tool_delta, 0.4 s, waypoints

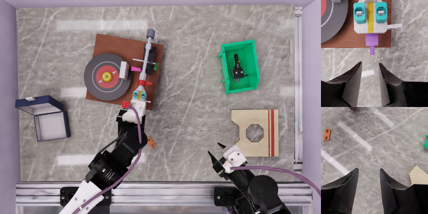R 167 667 -135, -53 57 63, 76 0 64, 37. L -91 726 -37, 12 72 69, 98 1 -19, 29. Camera 856, -1 100 0, 100 1 0

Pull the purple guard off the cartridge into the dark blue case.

R499500500500500500501 L503504506502504497501
